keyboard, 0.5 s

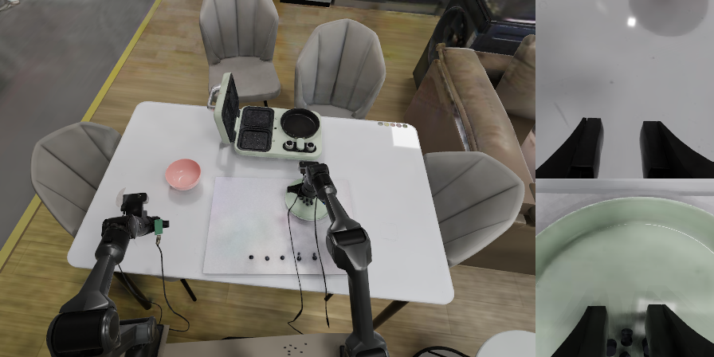R 175 1005 605, 0 98 21, 100 0 0, 23. L -338 886 425, -4 88 47, 100 1 8, 24. Camera 1029, 2 83 56, 100 -3 0

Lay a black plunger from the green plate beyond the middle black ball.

R> f1 s9 x6 L> x1
